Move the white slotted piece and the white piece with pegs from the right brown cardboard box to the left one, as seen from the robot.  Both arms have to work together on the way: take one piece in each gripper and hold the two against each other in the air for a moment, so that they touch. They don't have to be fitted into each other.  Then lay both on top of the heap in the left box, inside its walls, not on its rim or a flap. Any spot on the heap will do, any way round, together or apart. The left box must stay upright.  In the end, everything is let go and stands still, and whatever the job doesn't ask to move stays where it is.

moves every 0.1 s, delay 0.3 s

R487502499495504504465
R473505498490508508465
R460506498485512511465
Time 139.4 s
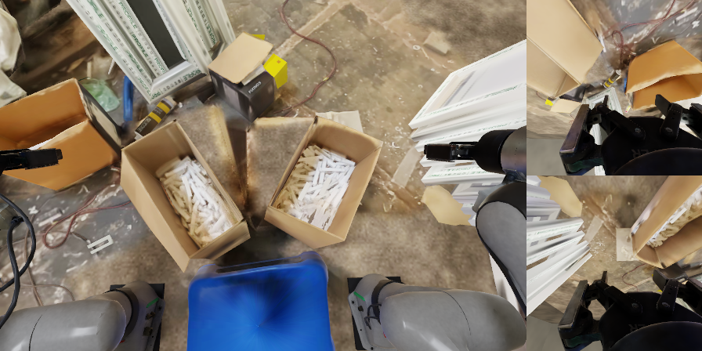C572 R598629313496589545400499493088e594584165 L379625305498587549400501493088e403586156

R452505499482514512481
R450503501480515512500
R450502502479515512500
R450502503479516512500
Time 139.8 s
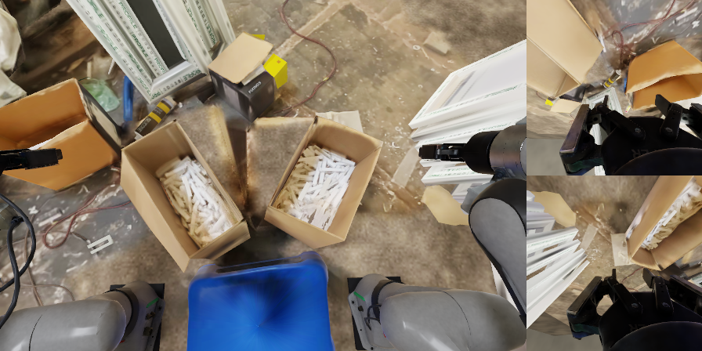C572 R593631312494591540400494499056e593583166 L379625305498587549400501493088e403586156

R450502503479516511500
R450502502479516510500
R450502501479516510500
R449502501478516509500
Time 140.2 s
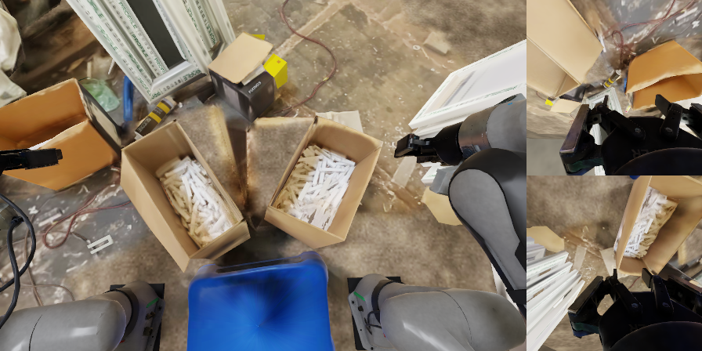C572 R578634310488597522403484518052e592574176 L379625305498587549400501493088e403586156

R449502501478516509500
R449503501478516508500
R449504501478516507500
R449508500477516506500
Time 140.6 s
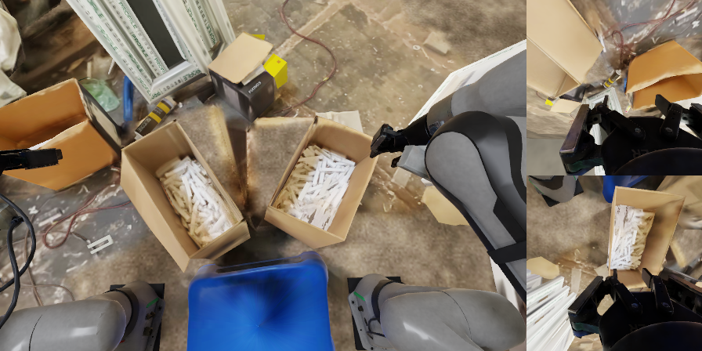C572 R565637309482598505409481537052e590567187 L379625305498587549400501493088e403586156

R449511500477515505500
R454520501479513504500
R460526501481512503500
R466528501484510503500
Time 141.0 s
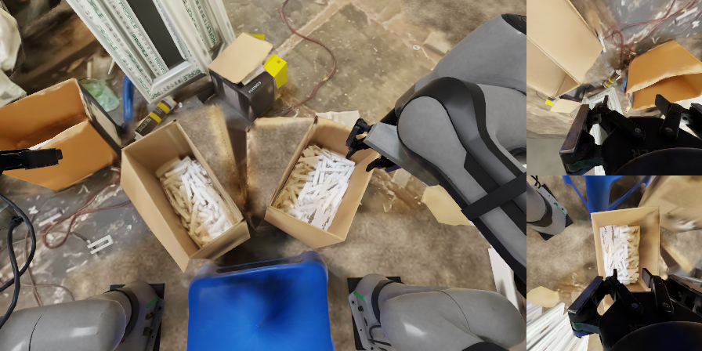C572 R552640308476596488417486554052e589562199 L379625305498587549400501493088e403586156

R476526502489507503500
R483522503494505502500
R488518503497504502500
R490515501499503502500
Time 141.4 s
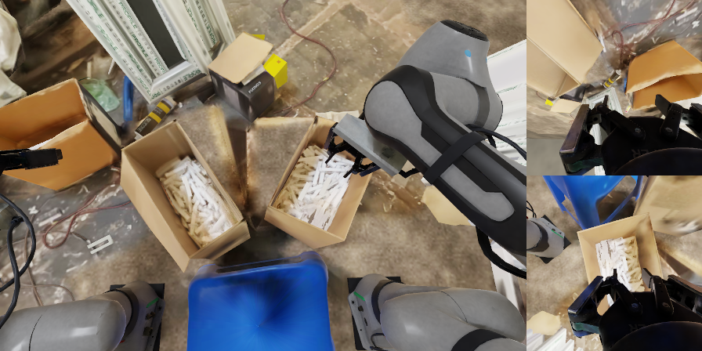C572 R542649307472592474423495563052e587559211 L379625305498587549400501493088e403586156

R491513500500503502500
R492511499
R492510499
R492509499
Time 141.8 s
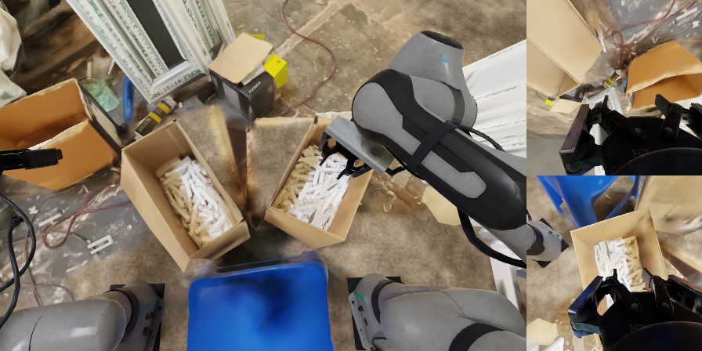C572 R541655308472591471424497565052e586558216 L379625305498587549400501493088e403586156

R492509499
R492509500
R492507500
R491504500
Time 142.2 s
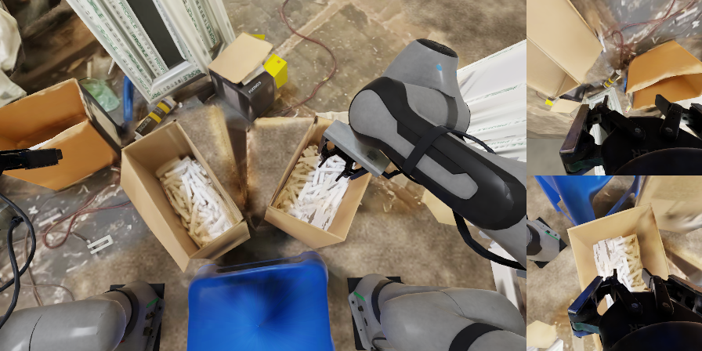C572 R541658308472592472424497565052e586558216 L379625305498587549400501493088e403586156

R491502500
R492500500
R492500500
R492500500
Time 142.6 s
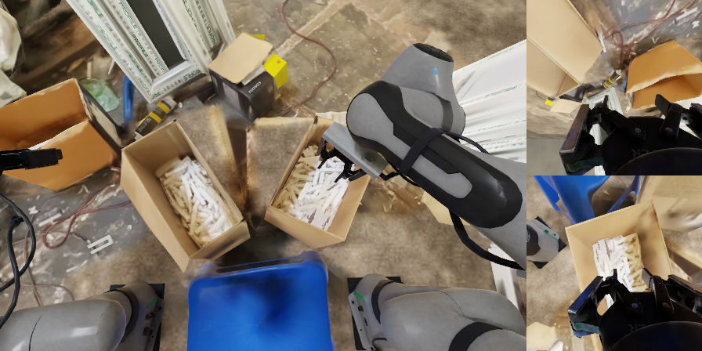C572 R541660308472592472425497566052e586558217 L379625305498587549400501493088e403586156

R494500500
R496501500
hold
hold
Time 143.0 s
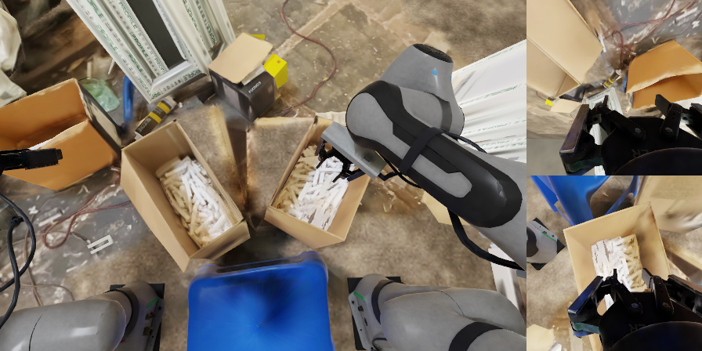C572 R539660308470591472425496566052e586558217 L379625305498587549400502493088e403586156

hold
hold
hold
R499514500
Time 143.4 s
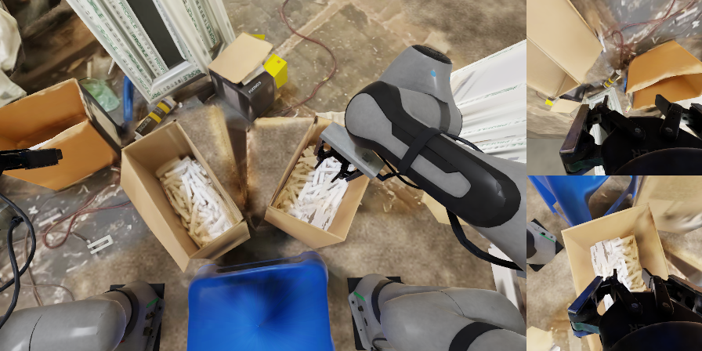C572 R538661308470591472426496567052e586558218 L379625305498587549400502493088e403586156

R497529500
R496536499
R495543499
R495546499
R495541500
R495542500
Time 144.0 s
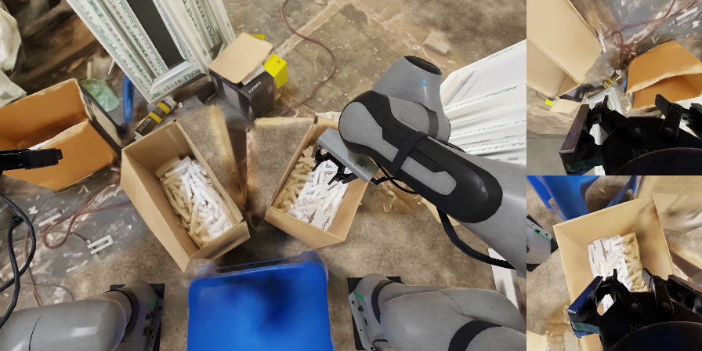C572 R538668308469591472426495567052e585558220 L379625305498587549400502493088e403586156

R494540500
R494537500
R496526500
R496521500
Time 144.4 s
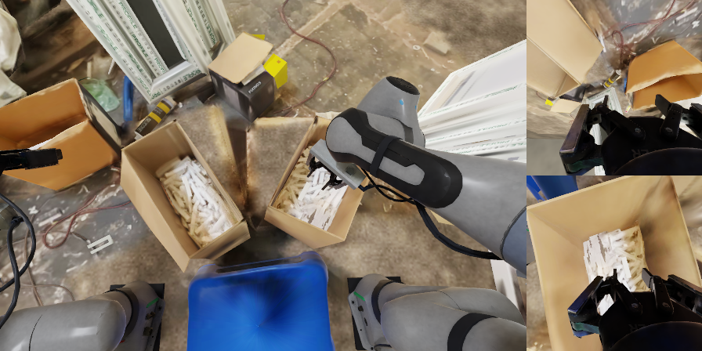C572 R536681308470591472426496567052e584558228 L379625305498587549400502493088e403586156

R497517500
R496516500
R497515499
R497513499
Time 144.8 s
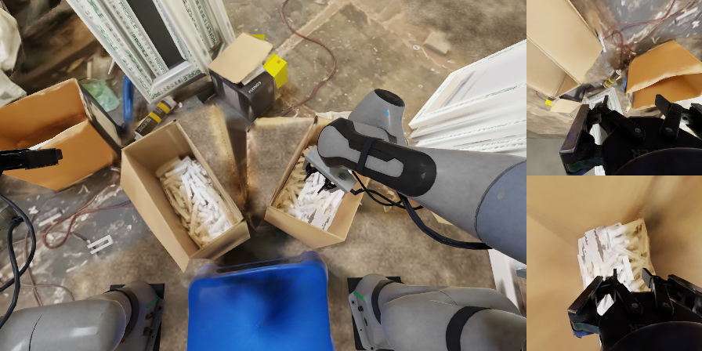C572 R535690308470591472426496567052e583558235 L379625305498587549400502493088e403586156

R497511499
R497510500
R497509500
R497509499
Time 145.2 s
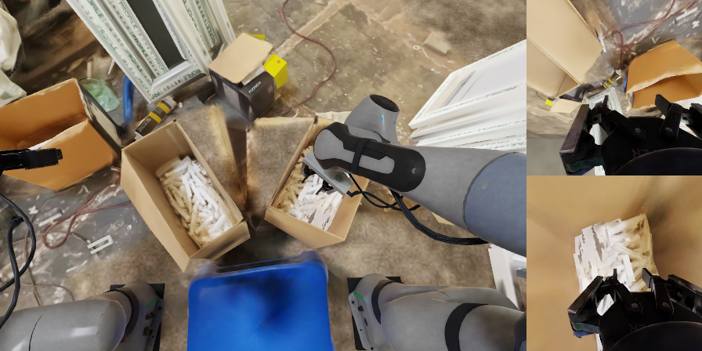C572 R535695308470591472426496567052e582559239 L379625305498587549400502493088e403586156

R498507499
R498504499
R499502499
hold
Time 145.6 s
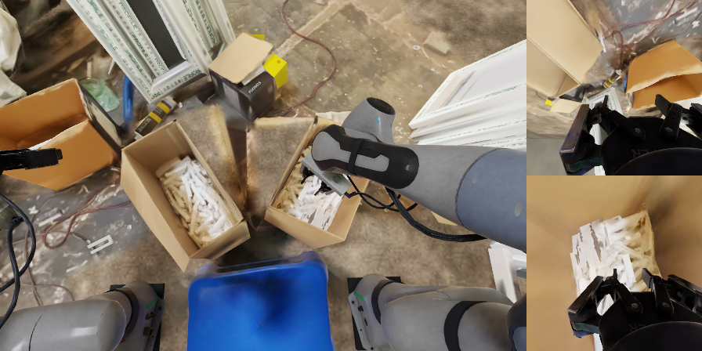C572 R534698308470591472426496567052e582560241 L379625305498587549400502493088e403586156

hold
hold
hold
hold
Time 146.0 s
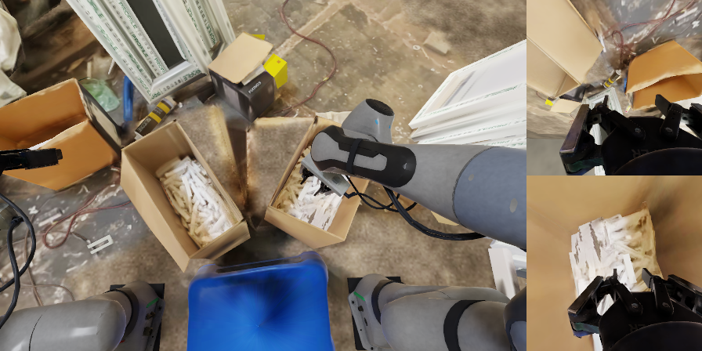C572 R534699308470591471426496567052e582560242 L379625305498587549400502493088e403586156

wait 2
R501502500
R501505501500501500500
R501507501
R501509501
R501511501
R500512501
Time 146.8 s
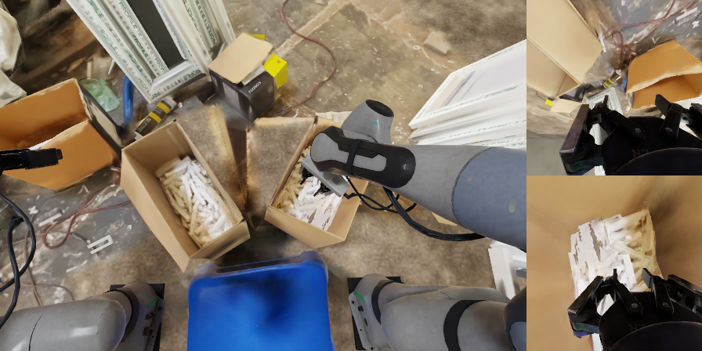C572 R534699308469591472426495567052e582560243 L379625305498587549400502493088e403586156

R500512501
R499512501
R499511501
R499511501
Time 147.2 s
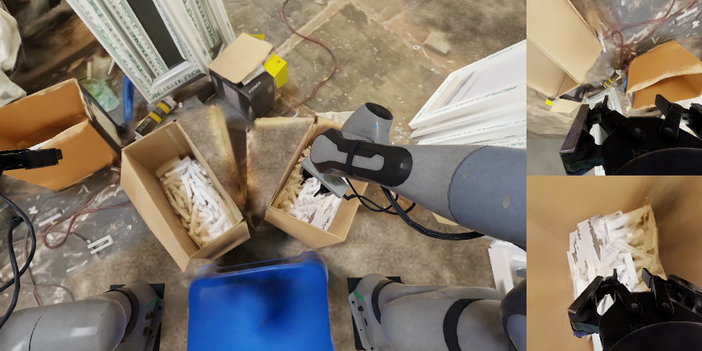C572 R535702308469591472426495567052e581560244 L379625305498587549400502493088e403586156

R499511501
R498511501
R498512501
R500500500
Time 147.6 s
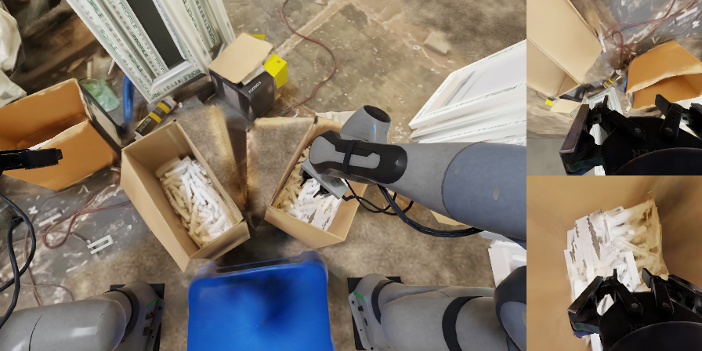C572 R535704308469591472426496567052e581561246 L379625305498587549400502493088e403586156

hold
R500499500
R501498500
R501497499
R501497499
R501497499500500500460
R501497499500500500460
R501497499500500500460
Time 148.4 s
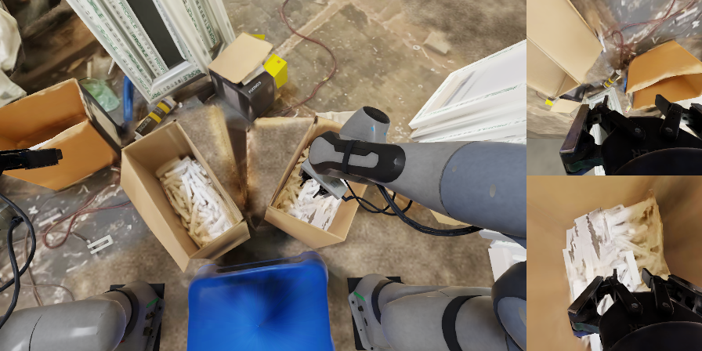C572 R535705308469591472426496567052e581561247 L379625305498587549400502493088e403586156

R501499499500500500464
R501499499500500500480
R501499499500500500486
R501499499500500500486
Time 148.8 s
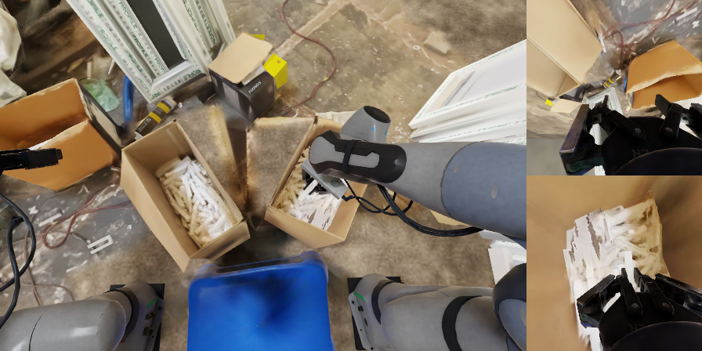C572 R535705308469591472426495567017e581561247 L379625305498587549400502493088e403586156

R501499499500500500486
hold
hold
hold
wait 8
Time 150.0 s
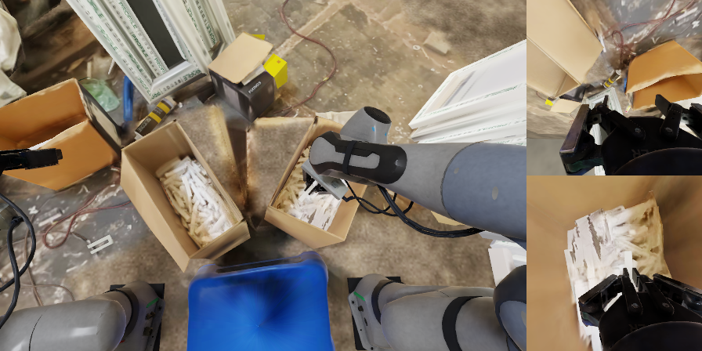C572 R535705308469591472426495567014e581561246 L379625305498587549400502493088e403586156

R500489501 L515502501498501500460
R500479501 L530504501497503501460
R500469500 L544506502496504501460
R501471501 L542505502496503500468
R503465501 L544506501495503499483
R504461500 L545506501494503499493
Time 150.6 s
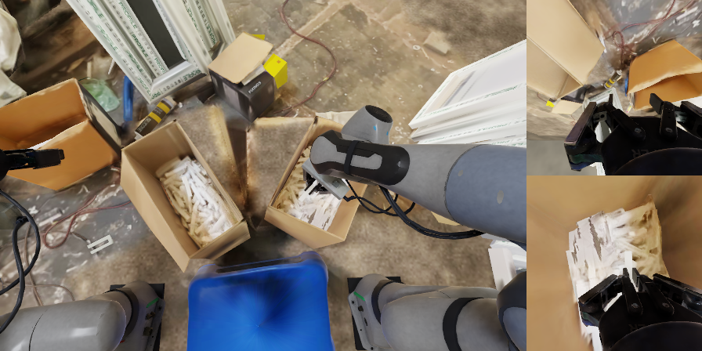C572 R535702307469591472426495567014e581560244 L382625305498587549400500495065e402585156

R506457500499502497490 L549506501494504499500
R507463501499502496490 L542503502494503499500
R509462502499502496490 L543502503494503499500
R511461502499502495490 L545501503494503499500
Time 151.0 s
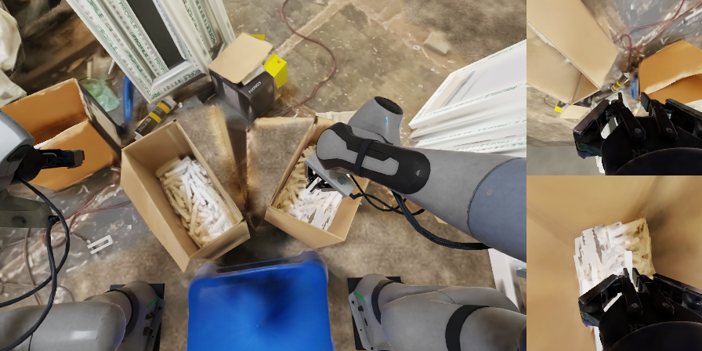C572 R534694307467590472425493566014e583559237 L393627306498589546400499498040e401585156

R513458503499502495490 L550501503493503499500
R513465505499502494490 L543500503494503499500
R517464504500503494490 L544501503494503499500
R520464503500504494490 L546501503493503499500
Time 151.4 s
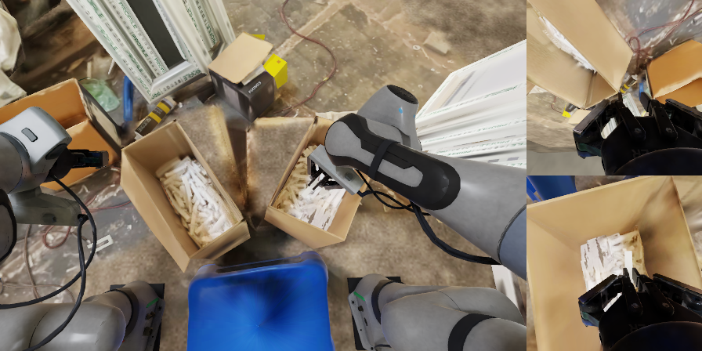C572 R534680306465590472425491566014e585558226 L406629306499591542400498503040e399582159

R524460502500506494490 L551502503493504499500
R522467503500505494490 L544501502494503498500
R527467502500507494490 L546501503493503498500
R531467501500508493490 L547502503493503498500
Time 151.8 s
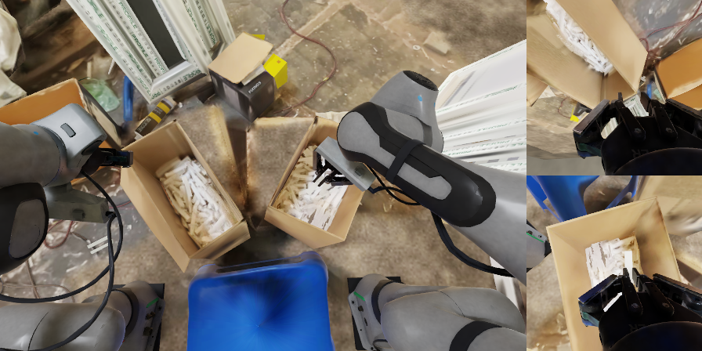C572 R536669305465590473426491567014e586558218 L418631307500592539400497507040e399578163

R536465500500510493490 L552502502493504499500
R532471501500509493490 L544501502493503499500
R533473501501511493490 L546501502493503499500
R535474500501513493490 L547501502493503498500
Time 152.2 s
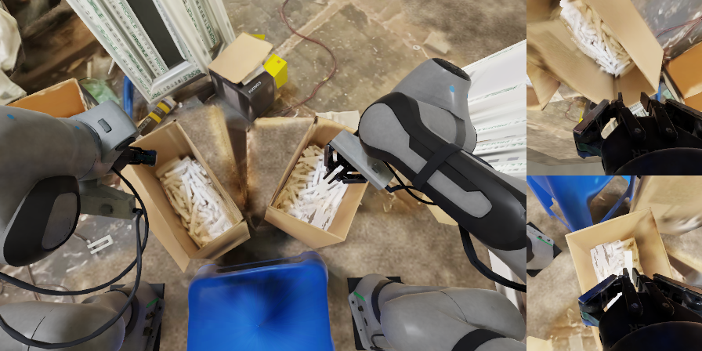C572 R540660304464590475428491569014e588559210 L428632308501594535401497510040e399574168

R539474499501516493490 L552502502493504498500
R536479498501514494490 L545502501493503498500
R535483497501515494490 L546502502493503498500
R534488497501517494490 L548502502493503498500
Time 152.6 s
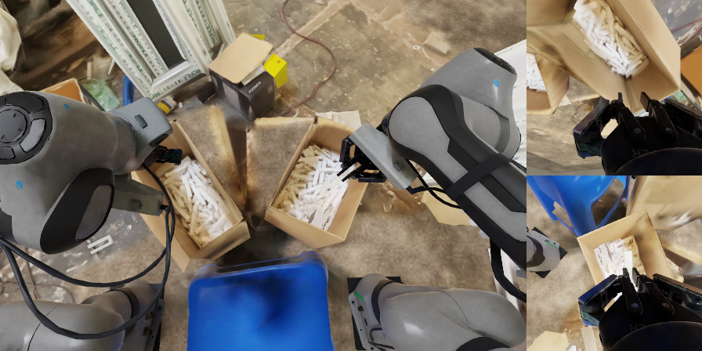C572 R548650303462590480435490575014e588561201 L442634309502595531401497515040e400569176

R535490496501519494490 L552502502492503498500
R531493497500516494490 L545501501493503499500
R531494496500516494490 L546502501493503499500
R531495496500517495490 L548502501493503498500
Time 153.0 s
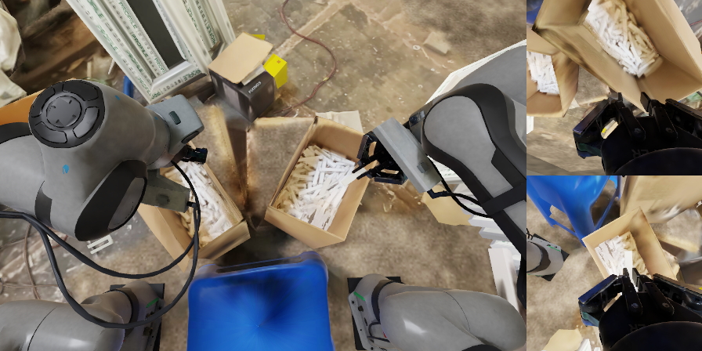C572 R555644303460591487445488583014e588564193 L454635310503596527402498519040e401565183

R532495497500519495490 L552502501492503498500
R529496497500516495490 L544501501493503499500
R528496497500517496490 L545501502493503499500
R528497497500518497490 L546502503493503499500
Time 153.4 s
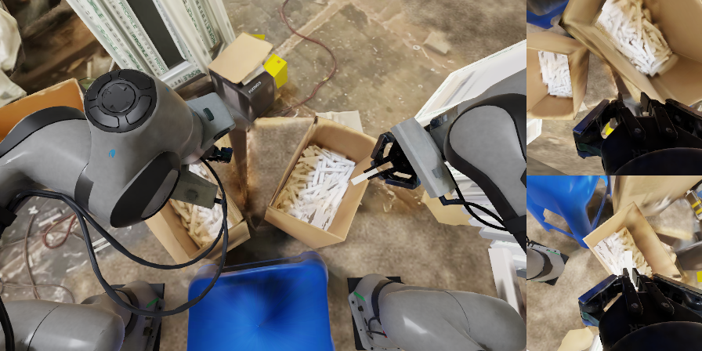C572 R561641302458591494457486589014e586567186 L467637310504597523403499523040e404562192

R530497497500520497490 L549502503493504500500
R527498498500517497490 L541501504494503500500
R526498498500517498490 L541501505494503501500
R526497499500518499490 L542501507495503501500
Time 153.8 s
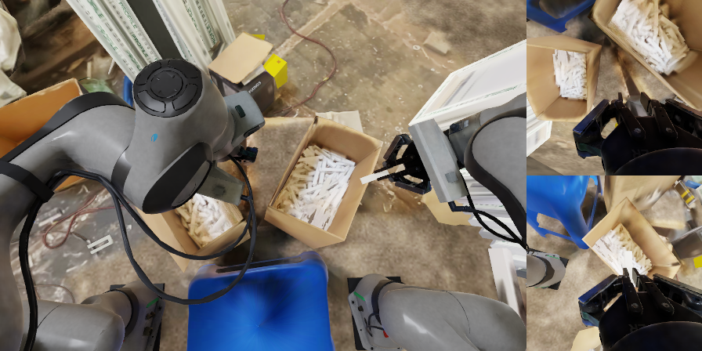C572 R566640300456590500469484594014e584571181 L480638310507598518404502527040e406560201

R527497499500520500490 L546501507495504501500
R524498500500518499490 L539501506495503501500
R524497500501518500490 L541502506495503501500
R523497500501519501490 L543502507495503501500
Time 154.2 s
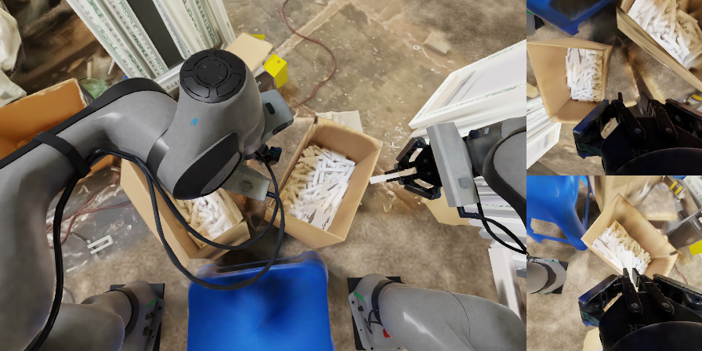C572 R571639299455589507481483597014e582574176 L492640310509599513405504531040e409559212

R525496500501520502490 L548502507494504501500
R522497501500518502490 L541501506495503501500
R521496501500518502490 L543502506495503501500
R521496502500519503490 L545502507495504500500
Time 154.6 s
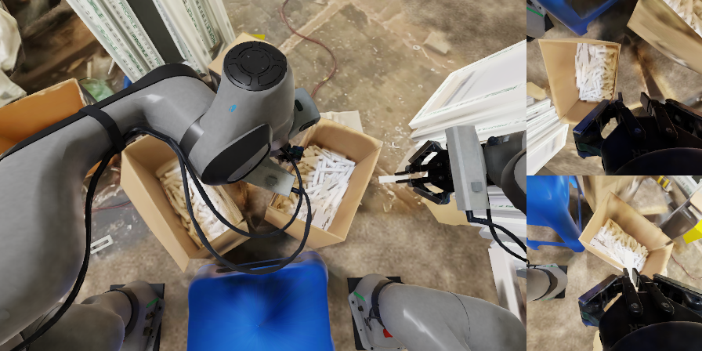C572 R576638298454588513494482598014e579577172 L504641311509599509406506534040e411559224

R523495502501520504490 L550502506494504500500
R520495502501518504490 L542501505495503500500
R521495501501518504490 L544503506495503501500
R521495501500519505490 L545504507495504501500
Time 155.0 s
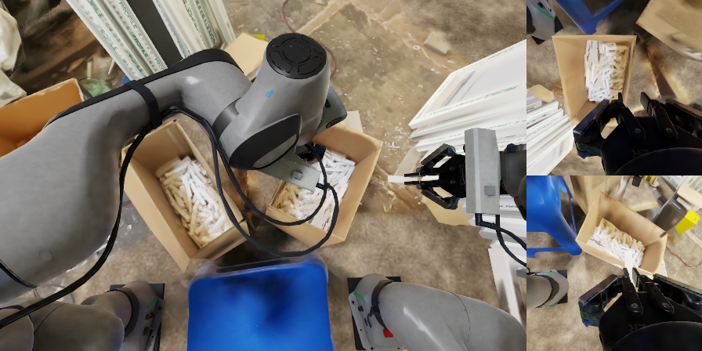C572 R581637297453586520507481598014e576581169 L516643312510599504408508538040e415562237

R523494501500520506490 L549504506495504500500
R521495501500518505490 L542504506495503500500
R522495501500518506490e478507501 L541510507495502501500
R522495500499519506490e478507502 L540515509495503502500
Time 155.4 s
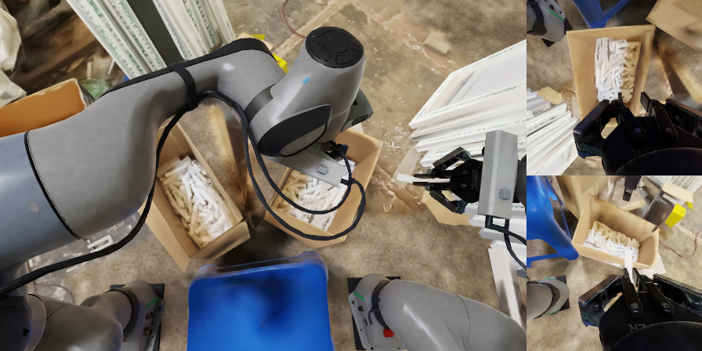C572 R585636297451583527520481596014e572584167 L528644312511599499410510542040e420567249

R524495500499520507490 L544518509495503502500
R521495499499517506490 L537515508496502502500
R515496500499513504490 L527525507497501503500
R510497500498509502490 L516533506497500504500
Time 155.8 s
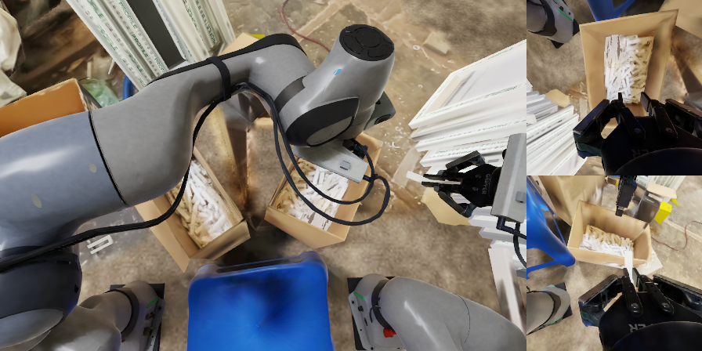C572 R589635296450580533532481593014e569585167 L538647313511599495411513545040e426574257

R507497501497508501490 L509540506498500505500
R506497501497507501490 L505532505499499504500
R506497501498507501490 L506533504499499504500
R506497501498506500490e490499505 L507534504500499504500
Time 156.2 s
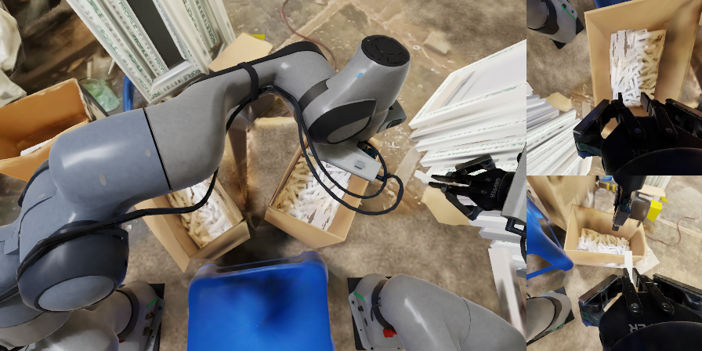C572 R592635296449577538541482590014e566587167 L547657313509599489413513547040e435584264

R506498501498505500490e490499506 L508539504500500504500
R505498501499504499490 L509533504
R503499501 L511536504501499502500
L511538504501499502500
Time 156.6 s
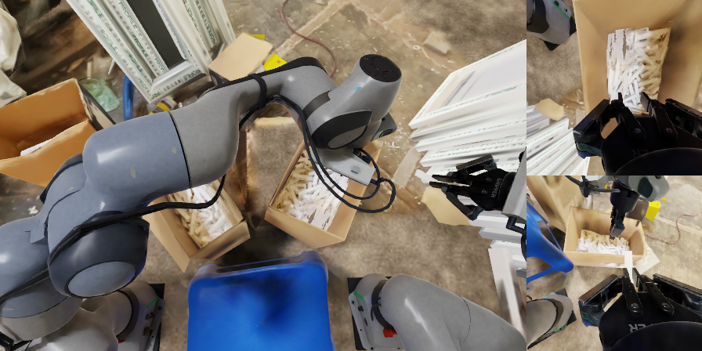C572 R593634296449577539544484588014e565587167 L547669313505599486412511546040e439589267

L511541504
L510534504501499502500
L509531505
L508526506
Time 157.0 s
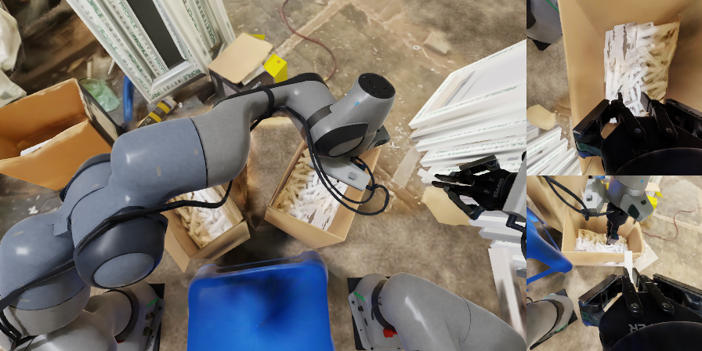C572 R594634296451578540546484587014e563587168 L548681312501599484412509547040e442595269

L508522507
Re497496505 L507519507
Re496496505 L506516506
L506513506
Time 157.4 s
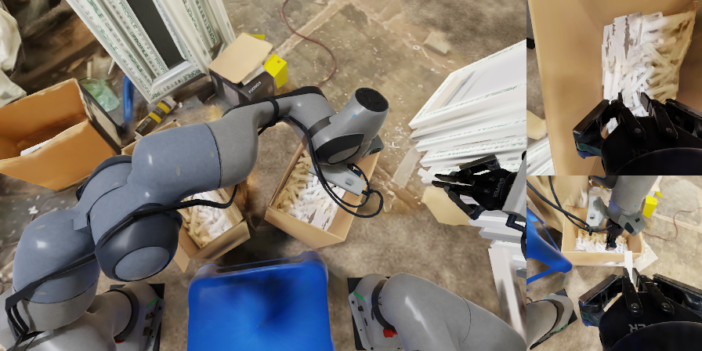C572 R594634296452578540546484587014e562587168 L549691312500598482412508546040e444599270

L506511505
L505510505
L505510505
L505510505
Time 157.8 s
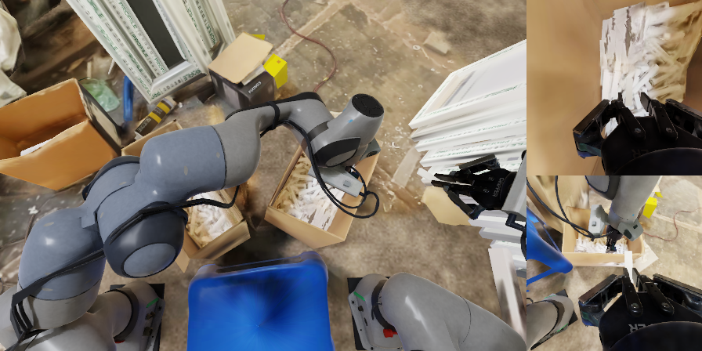C572 R594634296451578540547484587014e562587168 L549696312500598482412508546040e445602271

L504508505
L504505505
L504503505
L504501505
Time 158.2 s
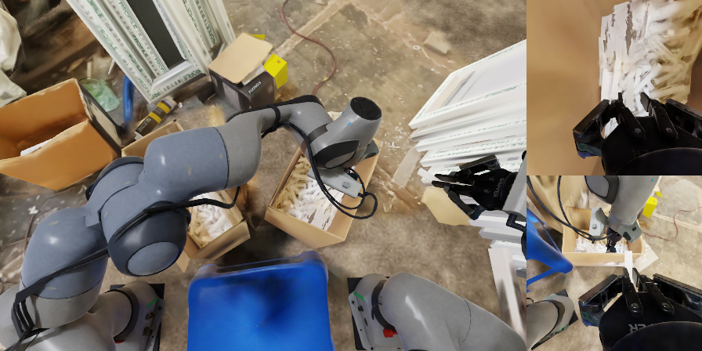C572 R594634296451578540547484587014e561587168 L549699312500598482412508546040e446603271

L504501505
L504501505
L504501503
L503500502
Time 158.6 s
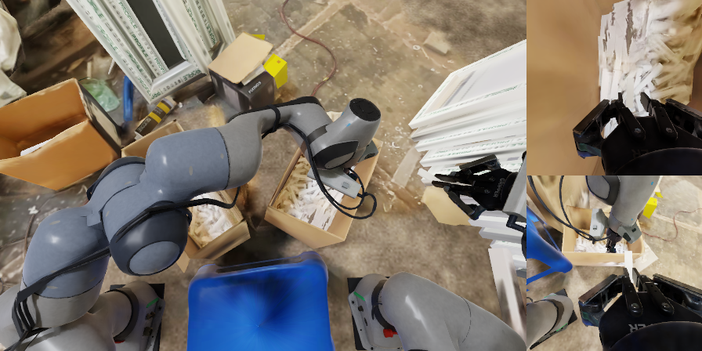C572 R594634296451578540546484587014e561587168 L549700312500598482412509546040e446603272

L502500502
L502500502
hold
hold
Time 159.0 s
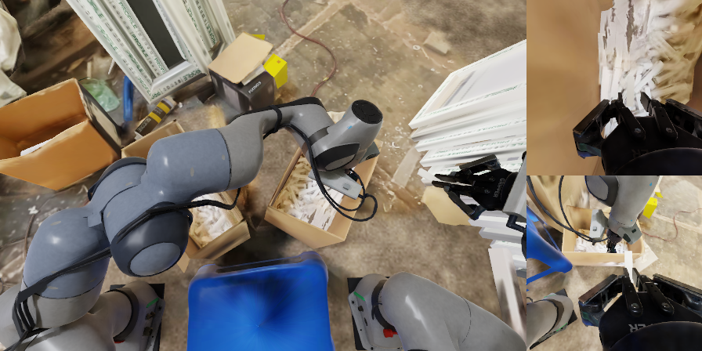C572 R594634296451578540546484587014e561587169 L550700313500599485411507546040e446603271

hold
hold
hold
hold
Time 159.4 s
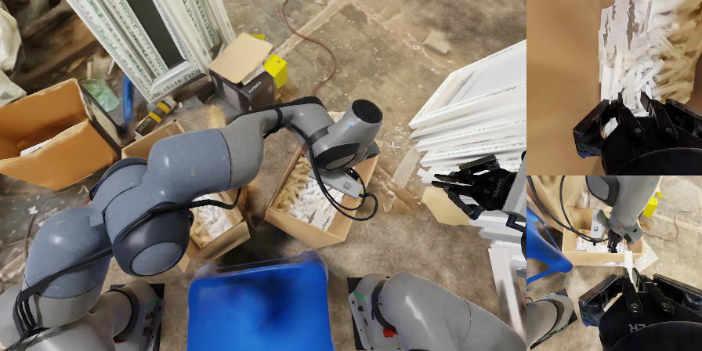C572 R594634296451578540546484587014e561587169 L550700313500599485411507546040e447604271

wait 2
L498499499
L498499499
L498499499
L498499499
L498499499
L498499499
L498499499
L498499499
L498502499
L498505500500502501500
L498508500
L499510500
L500512500
L500514500
L501514500
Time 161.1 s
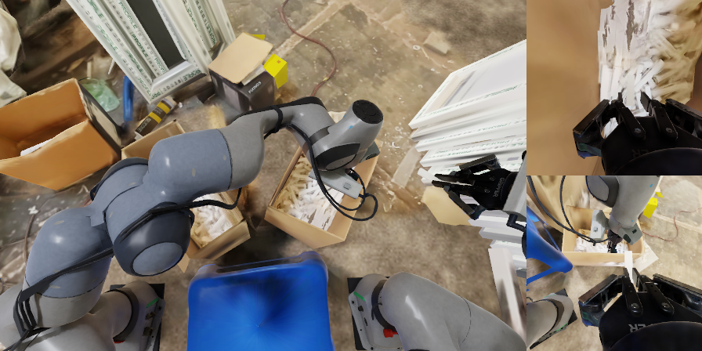C572 R594634296451578540546484587014e561587169 L550701313500599485411507546040e447604271

L502514501
L503514501
L504513502
L505513502
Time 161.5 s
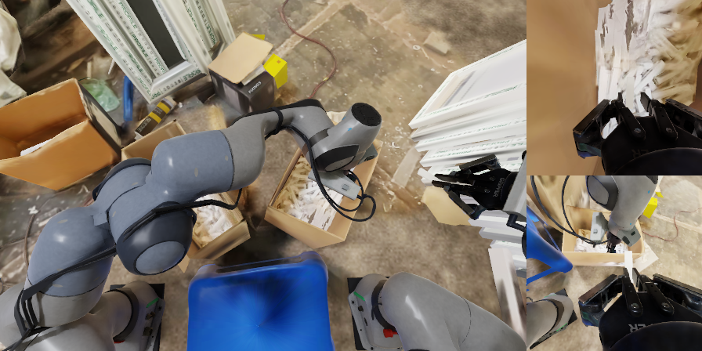C572 R594634296451578540546484587014e561587169 L549703313498599484411506546040e447605272

L505514503501501497500
L505515503501501497500
L500500500500500500500
hold
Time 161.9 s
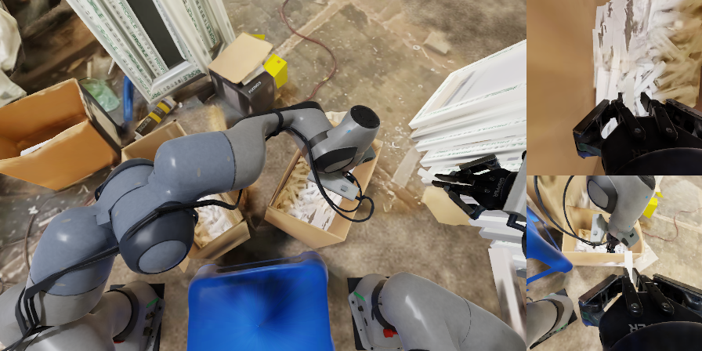C572 R594634296451578540546484587014e561587169 L549705313497599484411505546040e448606272

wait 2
L500500500500500500460
L500500500500500500460
L500500500500500500460
L501501498500500500476
L501501497499500500486
